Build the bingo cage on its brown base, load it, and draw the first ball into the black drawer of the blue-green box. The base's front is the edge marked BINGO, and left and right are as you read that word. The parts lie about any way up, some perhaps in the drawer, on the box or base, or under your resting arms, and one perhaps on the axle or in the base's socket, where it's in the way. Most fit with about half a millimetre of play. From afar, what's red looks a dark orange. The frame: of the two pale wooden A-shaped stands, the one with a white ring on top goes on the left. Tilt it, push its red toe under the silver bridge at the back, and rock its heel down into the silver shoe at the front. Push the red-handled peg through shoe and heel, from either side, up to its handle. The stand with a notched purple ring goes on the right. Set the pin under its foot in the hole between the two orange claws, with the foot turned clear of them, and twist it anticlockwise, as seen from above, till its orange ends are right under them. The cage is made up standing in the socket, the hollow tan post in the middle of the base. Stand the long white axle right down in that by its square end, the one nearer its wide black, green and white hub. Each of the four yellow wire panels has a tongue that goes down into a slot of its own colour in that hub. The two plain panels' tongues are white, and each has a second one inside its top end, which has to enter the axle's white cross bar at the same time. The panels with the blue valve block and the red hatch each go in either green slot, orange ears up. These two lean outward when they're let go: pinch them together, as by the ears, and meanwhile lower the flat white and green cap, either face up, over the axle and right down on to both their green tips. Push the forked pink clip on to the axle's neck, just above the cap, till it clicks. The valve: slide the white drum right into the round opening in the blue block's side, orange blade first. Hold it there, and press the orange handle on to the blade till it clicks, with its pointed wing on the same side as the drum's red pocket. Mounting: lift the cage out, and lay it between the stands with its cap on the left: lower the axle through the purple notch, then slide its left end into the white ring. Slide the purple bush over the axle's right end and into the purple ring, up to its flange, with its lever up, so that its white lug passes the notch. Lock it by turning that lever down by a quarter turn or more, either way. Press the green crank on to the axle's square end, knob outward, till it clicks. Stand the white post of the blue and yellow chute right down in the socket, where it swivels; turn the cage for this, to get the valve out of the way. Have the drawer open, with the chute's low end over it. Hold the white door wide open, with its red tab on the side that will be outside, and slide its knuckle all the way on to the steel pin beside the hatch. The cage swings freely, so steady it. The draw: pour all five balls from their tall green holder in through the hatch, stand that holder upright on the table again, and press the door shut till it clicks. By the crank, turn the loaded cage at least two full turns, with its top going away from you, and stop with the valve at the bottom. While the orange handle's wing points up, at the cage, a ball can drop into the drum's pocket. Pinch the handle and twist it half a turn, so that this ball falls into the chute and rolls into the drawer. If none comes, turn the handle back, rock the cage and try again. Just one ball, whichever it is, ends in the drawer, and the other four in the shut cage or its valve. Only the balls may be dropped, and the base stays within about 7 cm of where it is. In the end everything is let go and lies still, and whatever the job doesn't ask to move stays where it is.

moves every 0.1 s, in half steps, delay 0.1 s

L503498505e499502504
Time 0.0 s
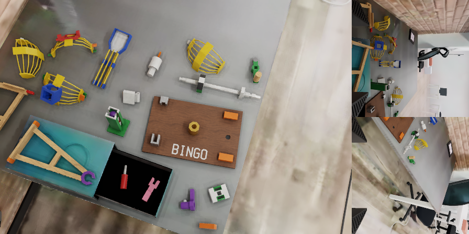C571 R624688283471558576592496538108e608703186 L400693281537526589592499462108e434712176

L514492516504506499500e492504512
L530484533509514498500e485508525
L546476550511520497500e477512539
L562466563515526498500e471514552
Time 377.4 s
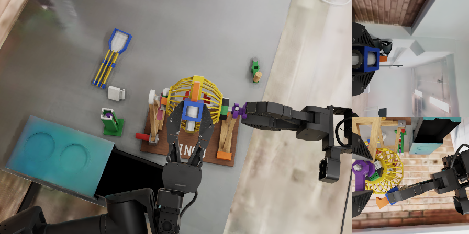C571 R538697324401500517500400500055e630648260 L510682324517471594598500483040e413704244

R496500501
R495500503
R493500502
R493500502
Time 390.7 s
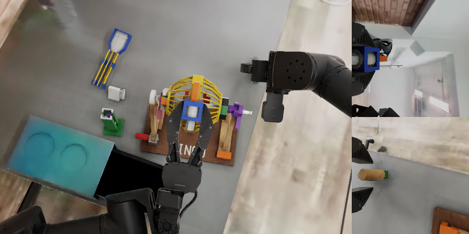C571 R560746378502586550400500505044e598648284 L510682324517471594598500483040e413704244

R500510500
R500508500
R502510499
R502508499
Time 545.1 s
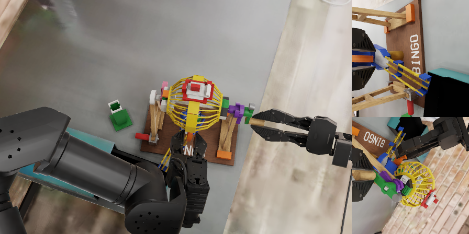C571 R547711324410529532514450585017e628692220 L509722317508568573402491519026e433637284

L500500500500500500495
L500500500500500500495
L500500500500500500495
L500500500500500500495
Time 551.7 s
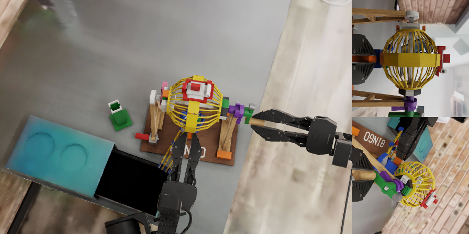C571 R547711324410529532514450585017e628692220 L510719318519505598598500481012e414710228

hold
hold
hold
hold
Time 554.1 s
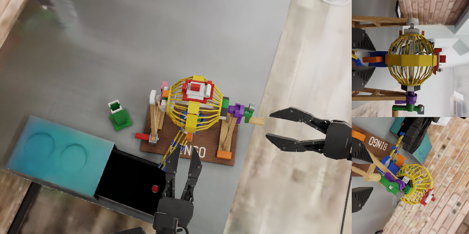C571 R556708320410530531513450586043e631688216 L507719308519505598598499481027e410709224

R509494498
R509494498
R509496498
R506496500
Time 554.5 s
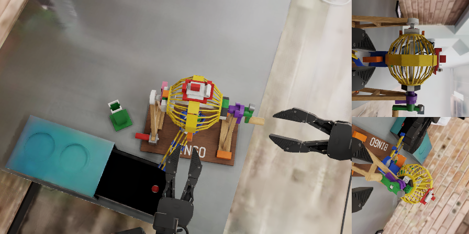C571 R557708320410530532514450586043e632688215 L507719308519505598598499481027e410709224

R506496500
R506496500
R506498500
R506496500
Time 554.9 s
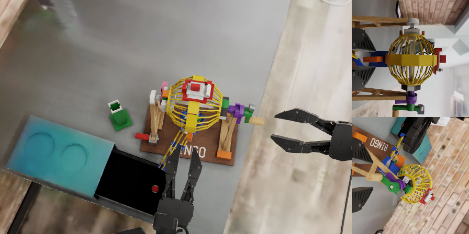C571 R558708319410530531513450586043e632687215 L507719308519505598598500481027e410709224

R506496500
R506496500
R506496500
R506496500
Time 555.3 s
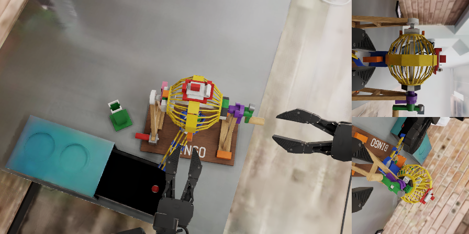C571 R559707319410530531513450586043e632687215 L507719308519505598598500481027e410709224

R506496500
R506496500
R506496500
R504498501
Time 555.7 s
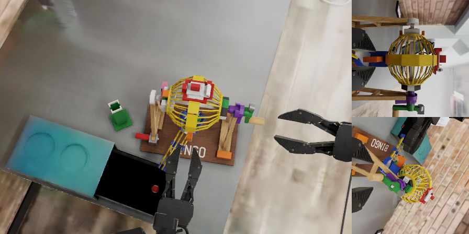C571 R560707319410530531513450586043e633686214 L507719308519505598598500481027e410709224

hold
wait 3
L489504501498500501500e493496496
L462516508493500502500e472482482
L425528515489502503500e447462467
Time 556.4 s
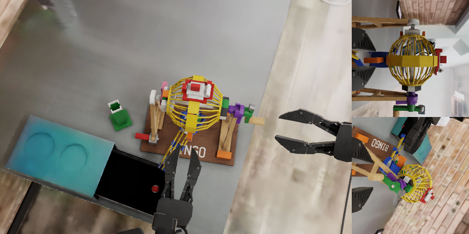C571 R560707319410530532514450586043e633686214 L506720308519506598598500481027e408707223

L395528519487504503500e425438457
L382518515486508505500e415416456
L387498511488512505500e414396464
L406474503493518504500e421382478
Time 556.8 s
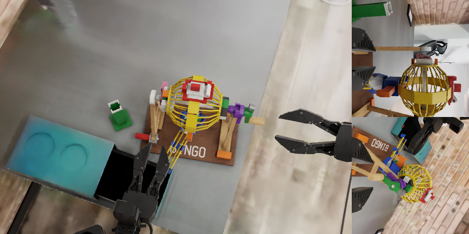C571 R560707319410529532514450586043e633686214 L486725311524517596597500475027e394693216

L437456497495526503500e433376494
L469448492497530503500e450382509
L497446487497528503500e468398520
L512456485498524501500e482422522
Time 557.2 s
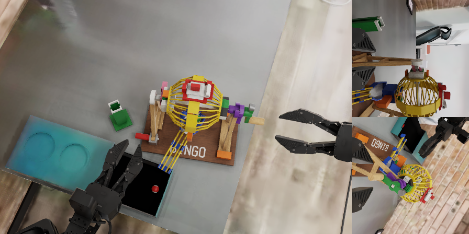C571 R560707319410529532514450585043e633686214 L475717310541522589591500458027e381670215

L515470490500518500500e491454516
L505490495500508500500e496484505
hold
hold
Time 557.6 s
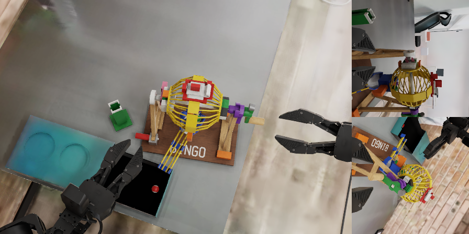C571 R560707319410529532514450585043e633686214 L477712308550522584586500449027e379661217

hold
hold
hold
hold
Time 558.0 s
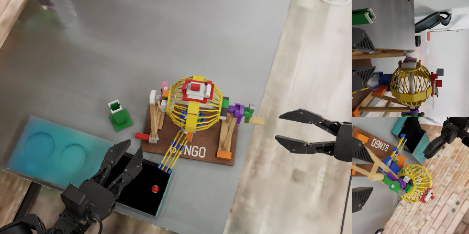C571 R560707319410529532514450585043e633686214 L477712308550522584586500449027e379661217

hold
hold
hold
hold
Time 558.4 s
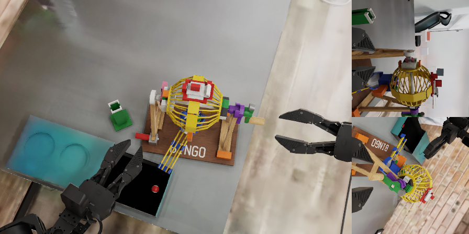C571 R560707319410529532514450585043e633686214 L477712308550522584586500449027e379661217

hold
hold
hold
hold
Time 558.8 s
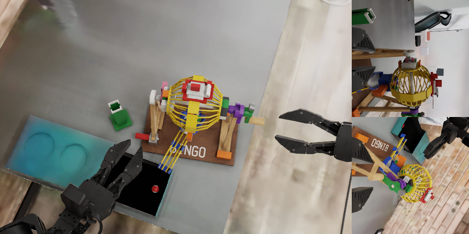C571 R560707319410529532514450585043e633686214 L477712308550522584586500449027e379661217

done
